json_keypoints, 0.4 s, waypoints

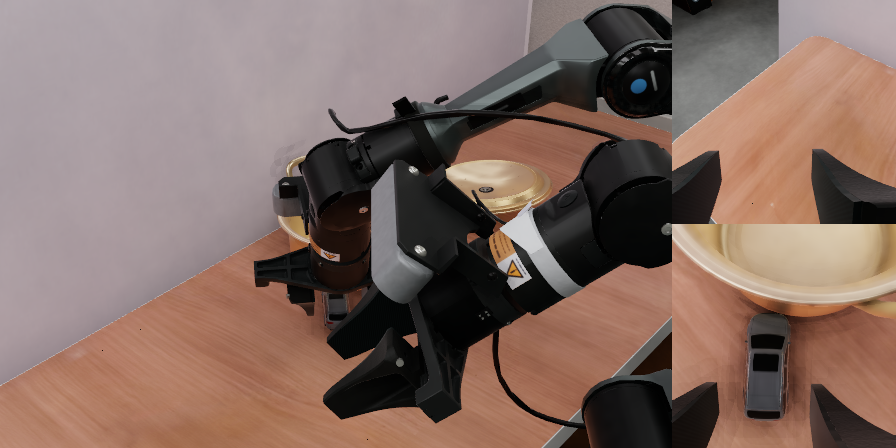R 366 78 37, 33 -30 -89, -67 -75 1, 53. L 155 292 201, 59 52 -62, 66 -75 0, 55. Camera -174 643 615, 59 -61 -53, -73 -68 -2
{"right": {"points": [326.5, 114.4, 144.7, 390.3, 105.3, 37.1, 341.8, 51.0, 37.6]}, "left": {"points": [84.6, 229.4, 275.4, 179.8, 263.7, 200.9, 130.5, 319.6, 201.0]}}

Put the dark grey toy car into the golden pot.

{"right": {"points": [334.2, 109.0, 130.2, 396.6, 100.9, 21.5, 346.9, 45.9, 22.4]}, "left": {"points": [84.5, 229.5, 275.4, 179.9, 263.7, 201.0, 130.5, 319.8, 201.0]}}
